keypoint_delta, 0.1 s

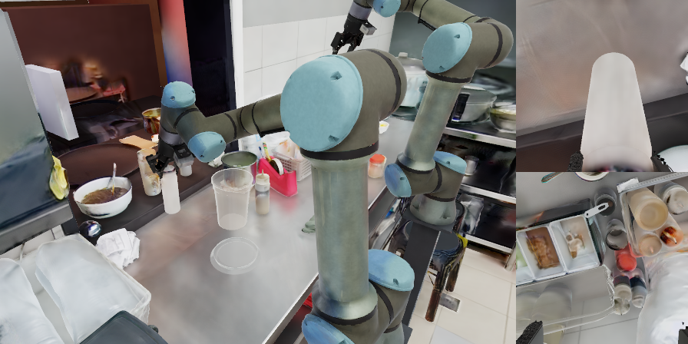R 345 244 1454, -22 93 30, -82 0 -58, 87. L -274 485 890, -30 87 38, -79 0 -61, 45. Camera 732, 0 48 88, 100 0 0

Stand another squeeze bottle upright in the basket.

R500500500504501503496500497 L526440532540501531480501479
